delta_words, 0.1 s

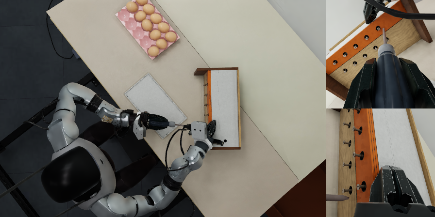R 182 1091 -11, 47 49 74, 81 -57 -13, 0. L 6 1124 -13, 99 1 -13, -10 59 -80, 26. Camera 1221, 0 100 4, 100 0 0

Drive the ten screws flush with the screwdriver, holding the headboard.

R left 5 down 15 near 3 tipnear 2 tipleft 3 L right 2 up 5 away 8 tipnear 33 ccw 1 tipleft 2 close 26
